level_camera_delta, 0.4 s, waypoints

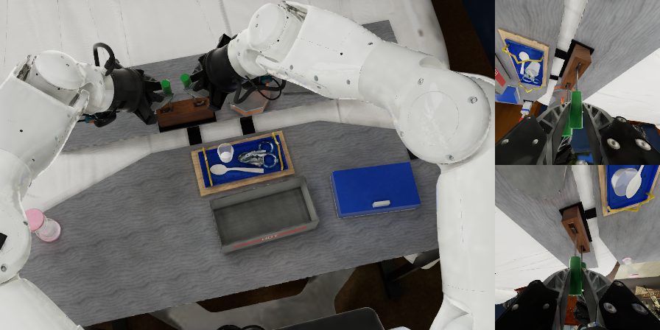R -114 836 493, -66 74 11, -14 2 -99, 18. L -158 845 484, 56 71 42, -60 -1 80, 18. Camera 1143, 0 93 36, 100 0 0

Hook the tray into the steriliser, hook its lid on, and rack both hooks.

R517455496500501501482 L501467499501500498482
